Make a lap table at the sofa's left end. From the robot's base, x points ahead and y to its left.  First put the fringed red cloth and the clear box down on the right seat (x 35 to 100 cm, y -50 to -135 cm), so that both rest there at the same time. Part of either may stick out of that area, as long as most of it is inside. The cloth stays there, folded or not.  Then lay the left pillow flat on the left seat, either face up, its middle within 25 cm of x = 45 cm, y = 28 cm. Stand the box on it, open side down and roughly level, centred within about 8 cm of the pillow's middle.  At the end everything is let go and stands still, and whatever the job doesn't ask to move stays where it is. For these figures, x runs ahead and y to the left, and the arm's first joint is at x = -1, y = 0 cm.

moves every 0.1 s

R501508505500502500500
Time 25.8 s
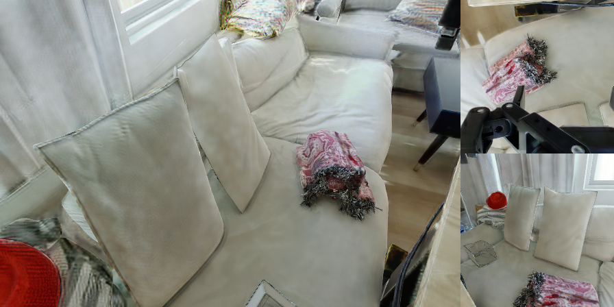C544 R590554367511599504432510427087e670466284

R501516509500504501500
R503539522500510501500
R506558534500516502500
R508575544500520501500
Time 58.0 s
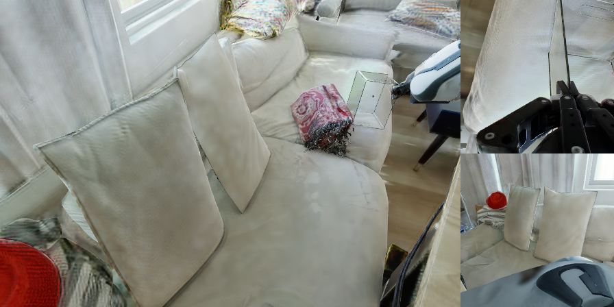C544 R664671504489584554401490495004e672548387

R505476533505499499496
R503468531504498499496
R501464528504498499496
R500464525503498499496
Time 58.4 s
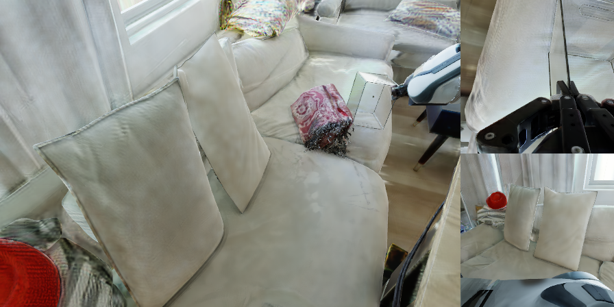C544 R665673507490583555401491495004e671553386

R499465523503498499496
R498470518
R499478510
R499488503
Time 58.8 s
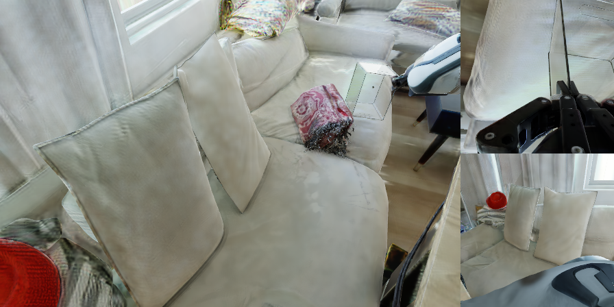C544 R666665514490581558401492494004e671550387

R499496497
R498502494
R497504493
R498502495
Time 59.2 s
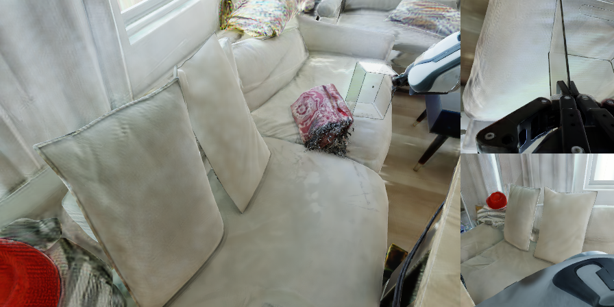C544 R665665513489582557401492493004e671549387

R500500497
R501498500
R502497501
R502498501
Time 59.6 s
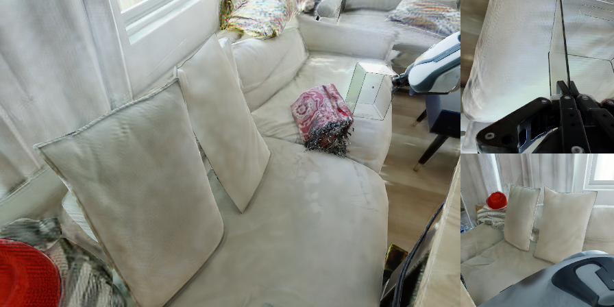C544 R665664512489582557401492493004e671549387

hold
hold
hold
hold
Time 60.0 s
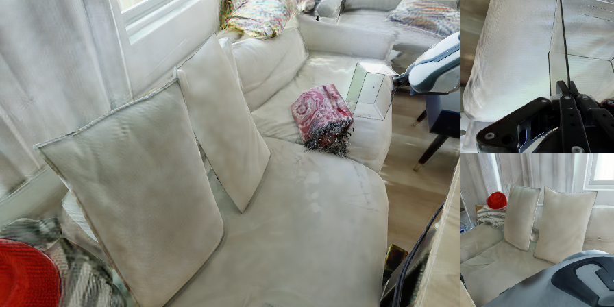C544 R665664512489582557401492493004e672549387

hold
hold
R499504500
R498508498
R496519495501500501496
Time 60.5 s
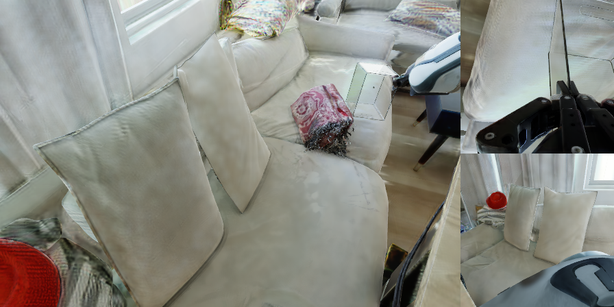C544 R665665512489582557401492493004e672549387

R494530493502501501496
R493539492503501501496
R494545493504501500496
R497541498504501499496
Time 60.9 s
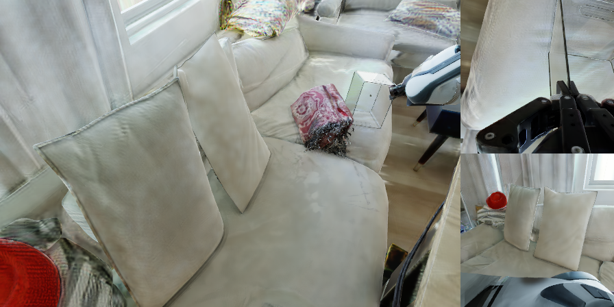C544 R663674507488582557401490493004e671554386

R500535504504501499496
R502525509503501499496
R503517512503501499496
R501515509
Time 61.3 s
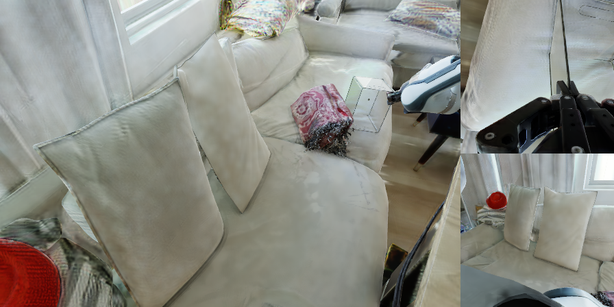C544 R663679507489580559401491493004e669561384

R500514506
R500513504
R499513502
R499513502
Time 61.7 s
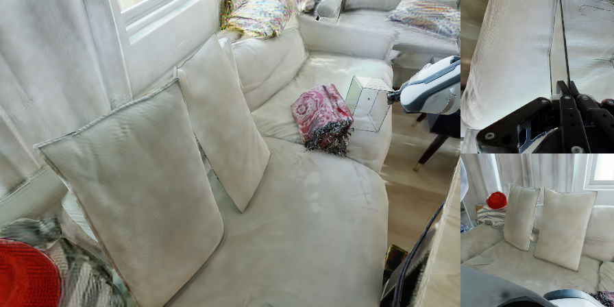C544 R663679508489579560401492493004e669563384

R499513502
R499513501
R500514500
R500500500500500500496
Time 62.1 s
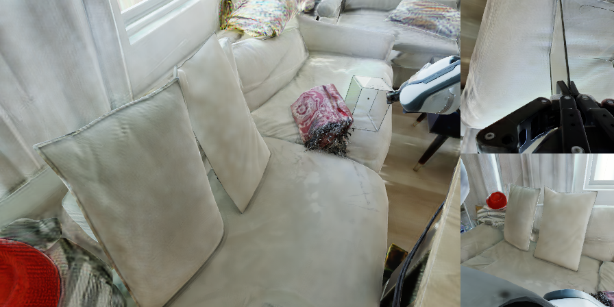C544 R663679509489579560401492493004e668563384

hold
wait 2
R500500500500500500540
R500500500500500500540
R500500500500500500540
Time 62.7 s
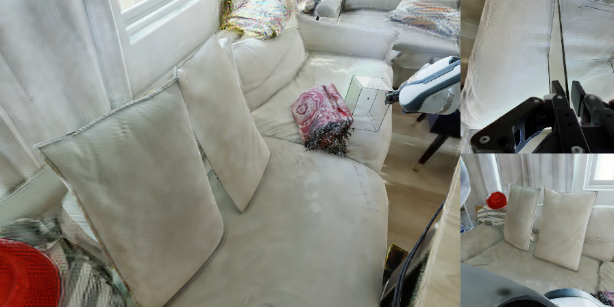C544 R662680509488579560401491492020e668564384

R503499500500500500534
R506498501500501500525
R506498501500501500515
R506498501500501500506
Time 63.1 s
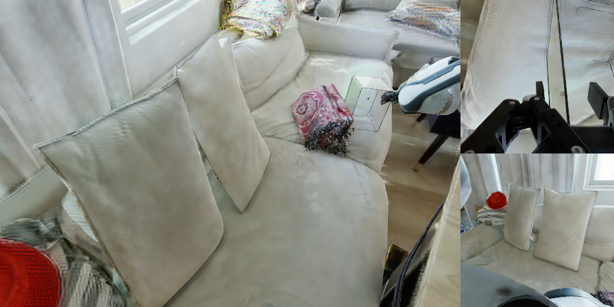C544 R662680509488579560401491492050e668564384

R505498501
R503498501
R502498501
R500498501
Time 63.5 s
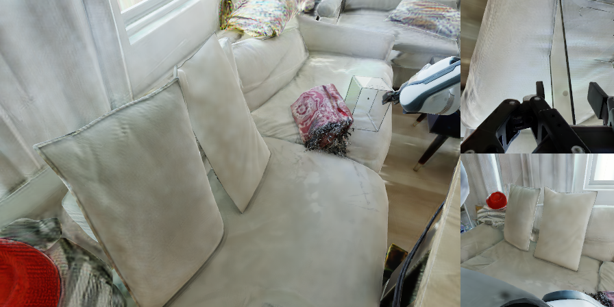C544 R663680509489579560401491493050e668564384

R500498501
hold
hold
R500495496
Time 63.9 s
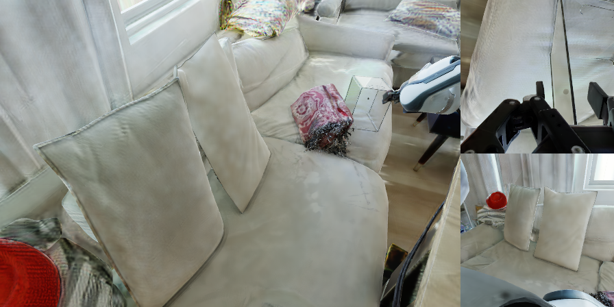C544 R663679509489579560401492493050e669563384

R500490492
R502476480
R504464468
R500450455496499499538
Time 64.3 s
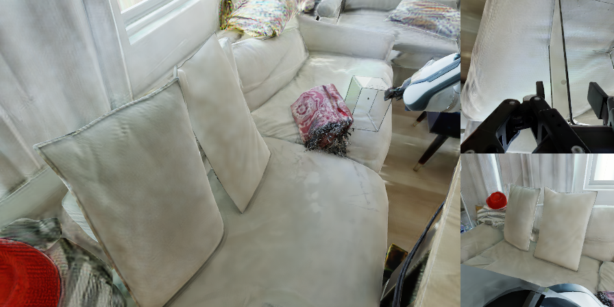C544 R663673507489577562401492492051e670555386

R495441446492499498538
R482432437487498496535
R471425431483499495526
R459425429483497494516
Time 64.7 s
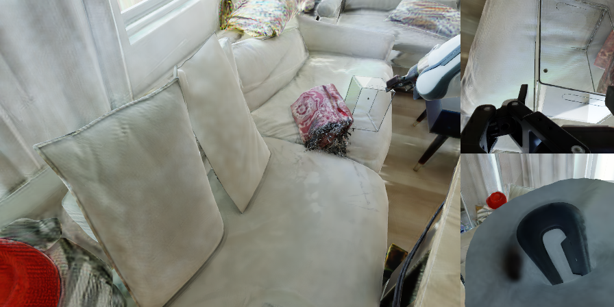C544 R656656497488582556401494488084e668528388

R451428428483496493507
R443439429485492492500
R438448433487490492500
R432456438490487492500
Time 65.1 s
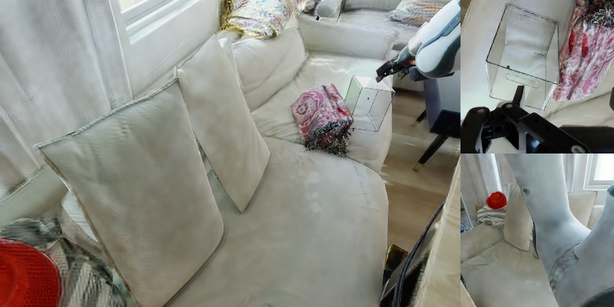C544 R635637483488588545403498477088e654501385

R429462443492486492500
R427464447493485491500
R427465451494484491500
R427464454494484491500
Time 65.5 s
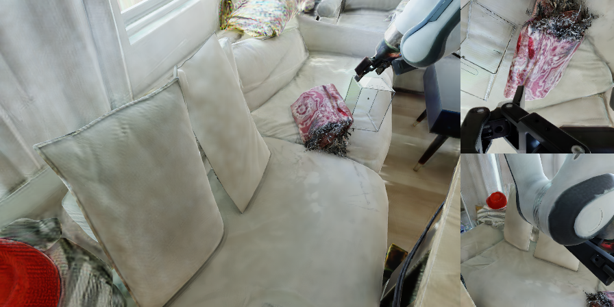C544 R608627471486592538409503458088e639488379

R428463456495484492500
R430463456496483492500
R429464455496482492500
R430465454497480492500
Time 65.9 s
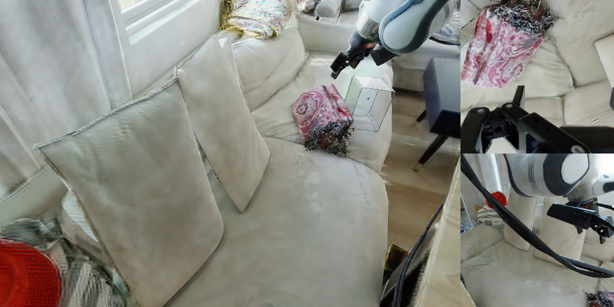C544 R582617460486594532419507442088e629479370

R430465454497478492500
R432465453498476491500
R433466453499475491500e482479469
R434466453500474491500e482481469
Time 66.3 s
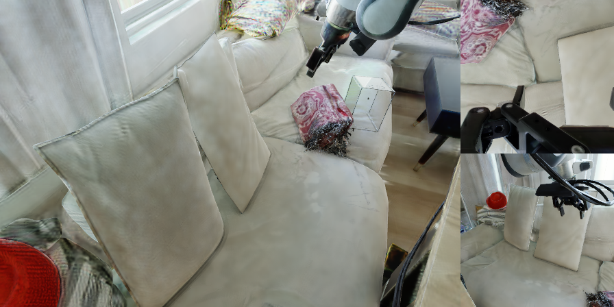C544 R557606447485595527436512424088e623473363

R433466452500473492500
R432465451500472493500
R432464452501472493500
R433464452501471493500
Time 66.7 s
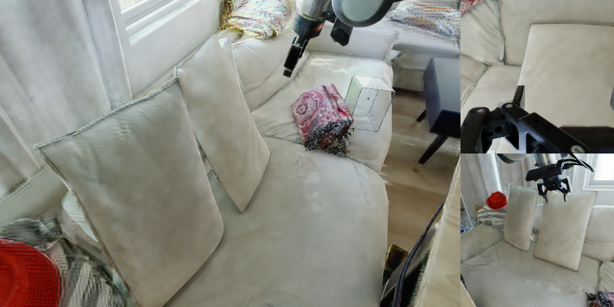C544 R534595432484596525461517409088e618469355

R433465450501470493500
R434465448501468493500
R434465447502467494500
R434465446502467494500
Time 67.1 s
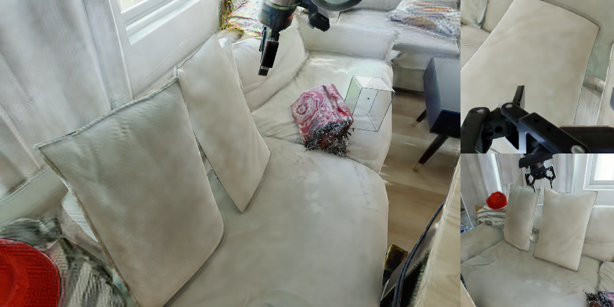C544 R513584416483596523494522403088e614467350

R434466445502466494500
R433467445502466494500
R431468446502466494500
R426474449502468494500
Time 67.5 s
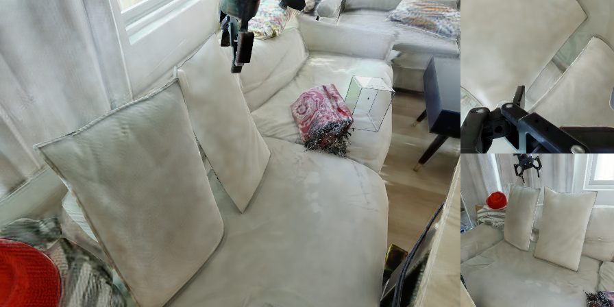C544 R493572398481596521528526408088e609468347

R422480453502469494500
R417490459502472494500e448536513
R412497463503473494500e439547512
R407508469503477494500
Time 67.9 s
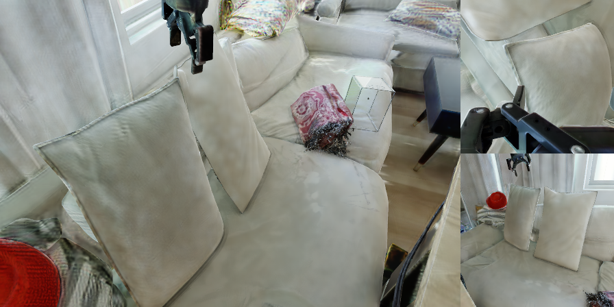C544 R471565382480596521554528421088e597475347

R402515474504479494500
R400522479505482494500
R408523485504486495500
R421517494503490498500
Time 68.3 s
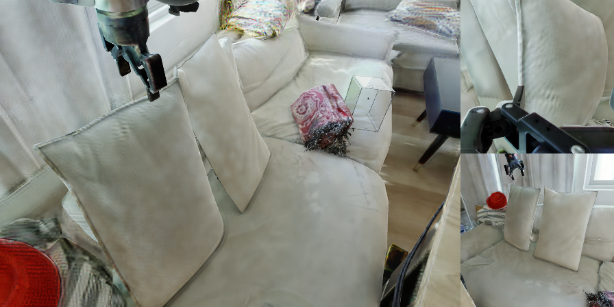C544 R450575369488597521572524434088e578493344

R428497509503494503500
R435472525503498508500
R446456534503501510500
R456448537502503512500
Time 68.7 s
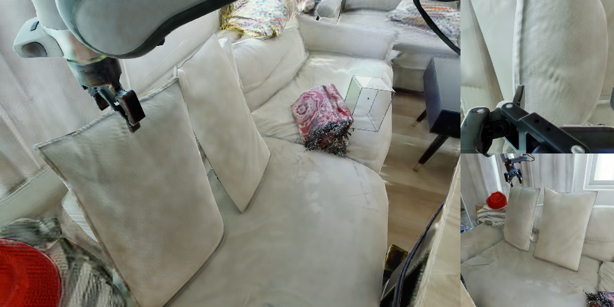C544 R439585364492597522578520440088e565512337

R464446536502503513500
R474451531501503511500
R486471518500501506500
R492495503
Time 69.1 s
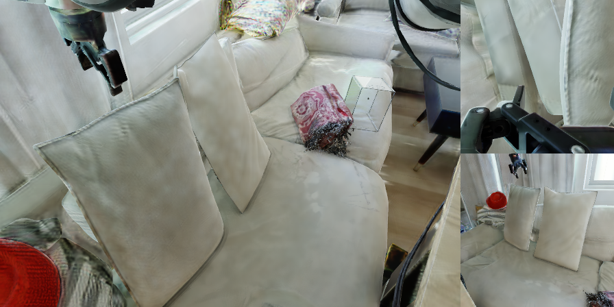C544 R433569374483595526572530437088e562520334

R493508493
R494511490498497500500
R495505494
R496496501
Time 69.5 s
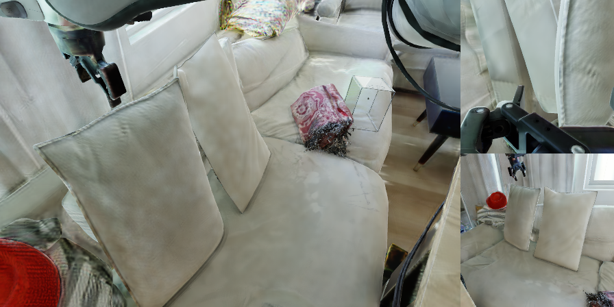C544 R431574371483596524574529439088e560524331

R498490506
R500489507
R501493505
R501498502
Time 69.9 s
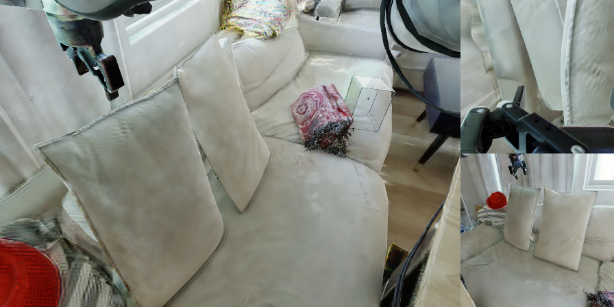C544 R431571372481595524573530439088e560525331

hold
R501502500
hold
hold
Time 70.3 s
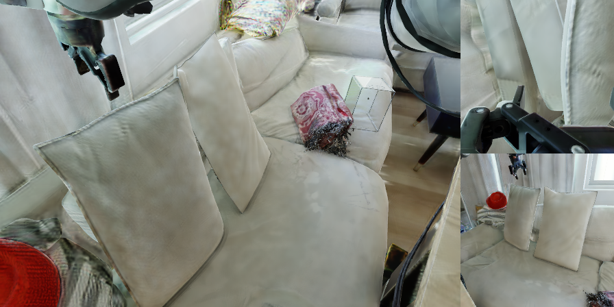C544 R431571373481595524573530439088e560525331

hold
hold
hold
hold
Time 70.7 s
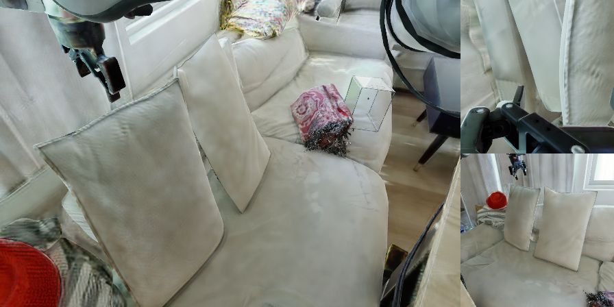C544 R431572372482595524573529439088e560526331

R500497500
R499497500
R499498500
hold
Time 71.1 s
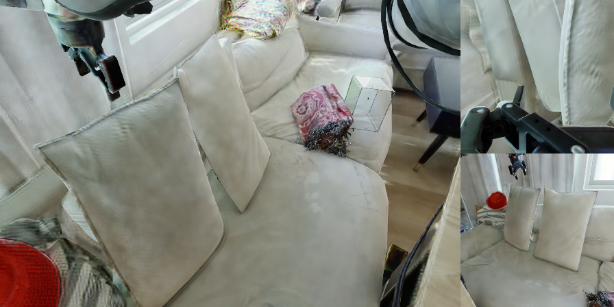C544 R432572372482595524574529439088e560525331

hold
hold
hold
hold
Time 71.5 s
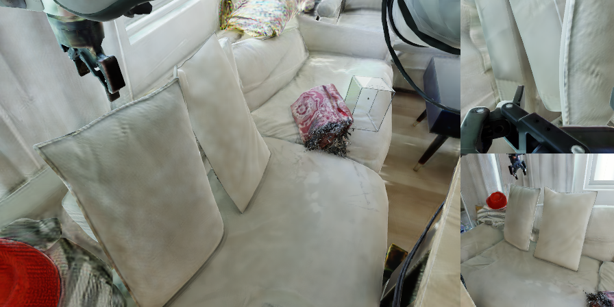C544 R431572372482595524574529439088e560524332

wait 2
R500506501
R499512501
R499529501
R498543501
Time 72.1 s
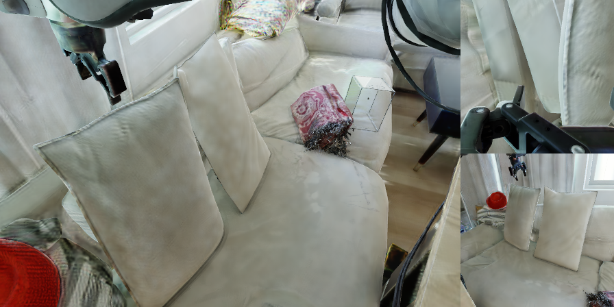C544 R431574372482595524574529439088e560524332

R497553501e502503510
R499556502e501509508
R501548501
R499541499e498514501
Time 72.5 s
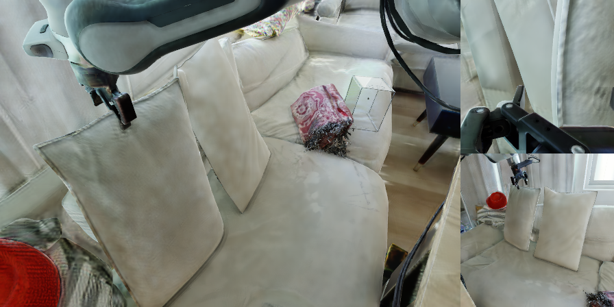C544 R431592373483596523573528438088e561525336

R498530498e497515497
R497521499e497515495
R497512500502500500460e497513494
R497507500502500500460e497513494
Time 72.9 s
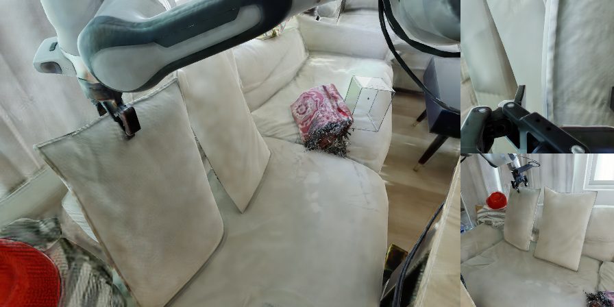C544 R432597373483596523573528438081e561526337

R497506500502500500460
R496505499502499500460
R497505500502500500460
R498507500502500500460
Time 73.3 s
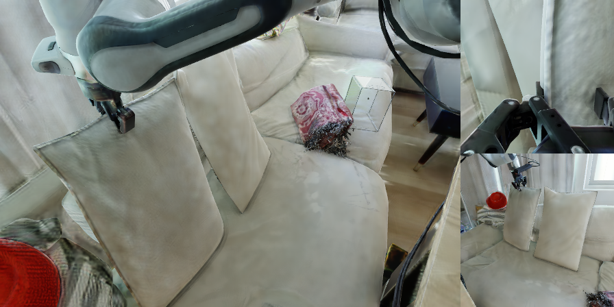C544 R431596372482596523573528438050e561526336

R498508501502500499460
R499508501502500499460e497513495
R499508501502500499460e497512495
R499508502501500500460
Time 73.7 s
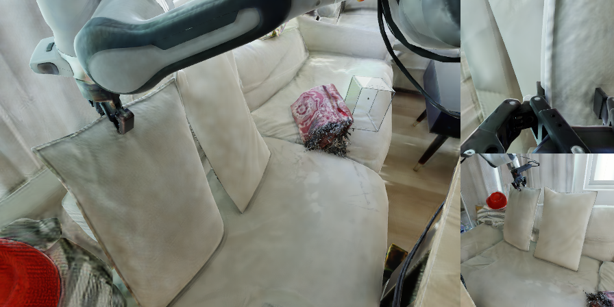C544 R431596372483596523573529438050e561527336

R499508503
R500507504
R500507504
R500507504
R500507504
R500507504
R500507504
R500507504
R500507504
R500507504
R500507504
R500507504
R500507504
R500507504
R500507504
R500507504
R500507504
R503505501499500498490
R507502499498500497490
R517495491495500493490e501492501
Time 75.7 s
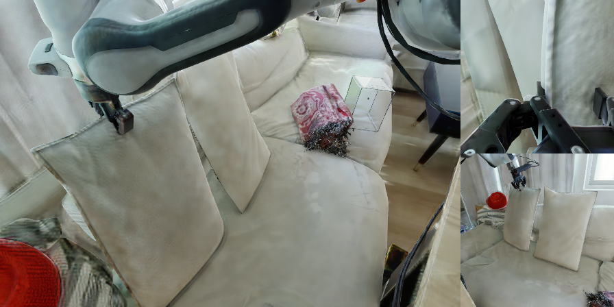C544 R431596371483596524573528438049e561526335

R526488484492500490490
R539478477488502487490
R549471472486503485460e514450512
R561462471485507485460
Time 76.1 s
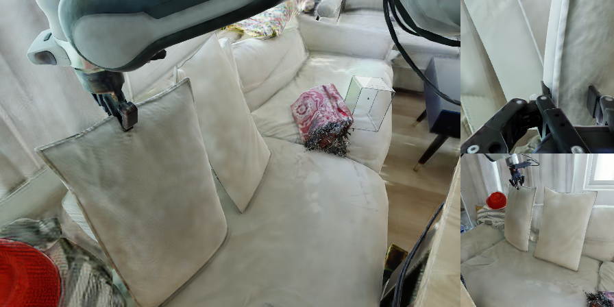C544 R439592367493598516573516434038e562521336

R570454471485510486460
R574450469486515487465
R576446469488519489470
R573447464491525491475
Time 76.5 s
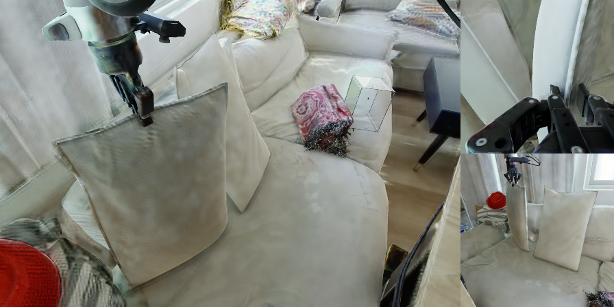C544 R455583360506600501562497421020e569504341

R570451460493529493478
R567460452494535495482
R563467446496539496484
R557475442497543498484
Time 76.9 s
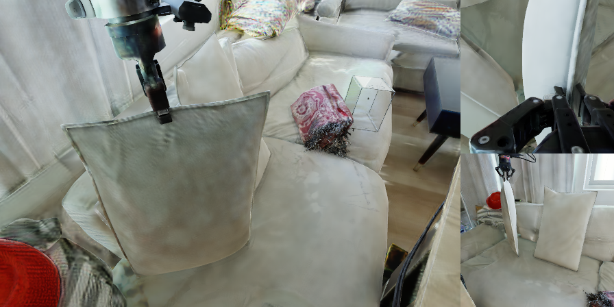C544 R467576350510599491535488407016e579489342

R553479440498545499484
R549484437498546500490
R546487435499547500490
R542490431498547501490
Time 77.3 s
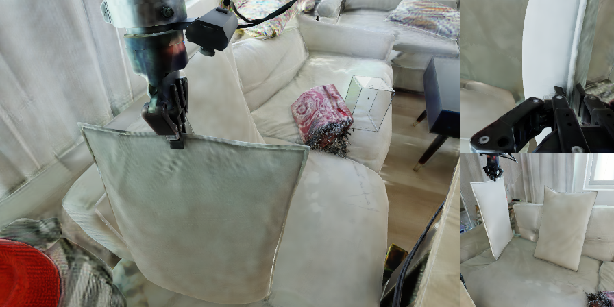C544 R477575329505598481483482403016e590475335

R538493428498547501490
R537498434498543502490
R537503442499540502490
R541509462499532503490
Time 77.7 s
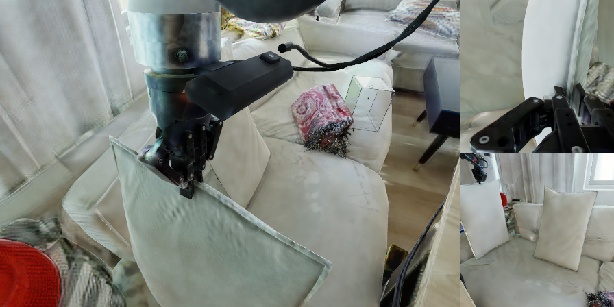C544 R483579308495597477444479420016e597467327

R545514479499526504490
R554512508496518507490
R562508530494513509490
R570504551492507512490
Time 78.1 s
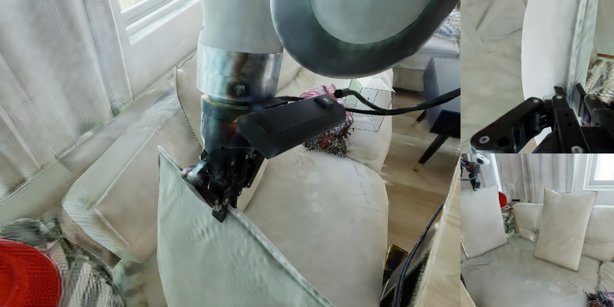C544 R495586307486594470432469434016e605463323

R576501564492504514490
R579506567492502515490
R579509566493501516490
R576513563493500516490
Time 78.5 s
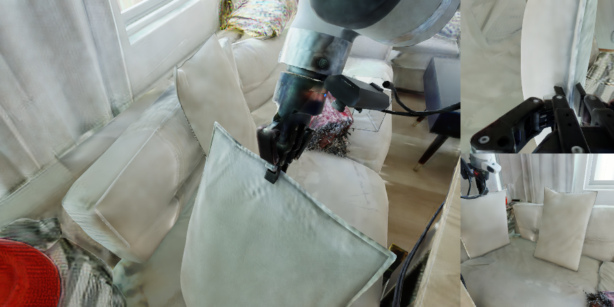C544 R515591327472587460435452442016e616458321

R573516558491499515490
R569521555491499515490
R566525553490499514490
R562532550490499514490
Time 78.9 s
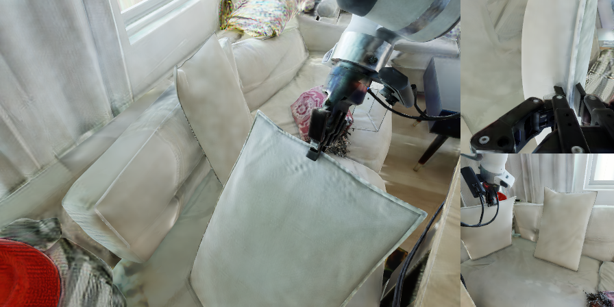C544 R534598344462580453441440446016e620458326

R558539548489500513490
R553547545489500512490
R550553544490500512490
R545559544491499510490
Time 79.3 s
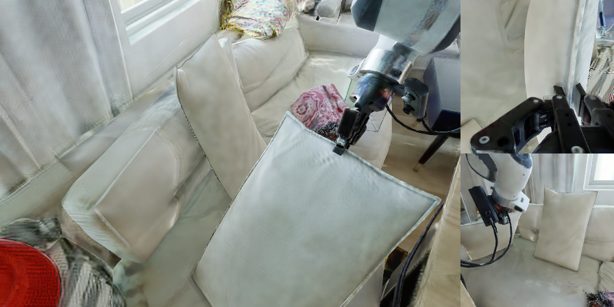C544 R554613360451568446449427454016e618465346

R543565544491498509490
R540570542492498508490
R538575539492498507490e496573579
R536581536493498506490e498581573
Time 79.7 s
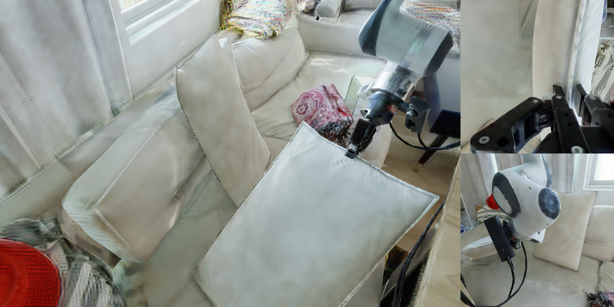C544 R568631373445560441456420460017e618481369

R533585533494497506490
R528588530494497505490
R524589527494497505482
R518585522495498504481
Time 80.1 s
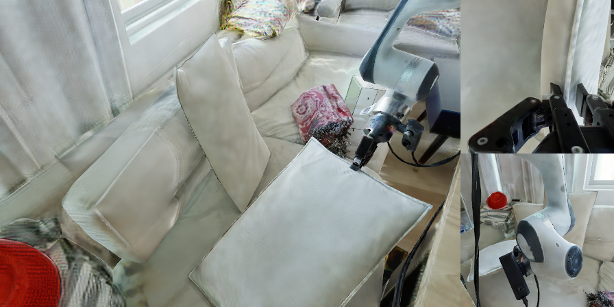C544 R579654383443554438460416464020e620505386

R514581518495498504481
R509572514496498504480
R505564513497498504479
R502556511497498503478
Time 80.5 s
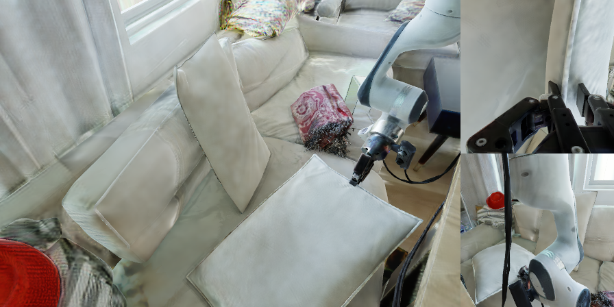C544 R584675387441550436463413466023e623527393

R501550511498498503490
R499539509498498502490
R498529508
R498516506
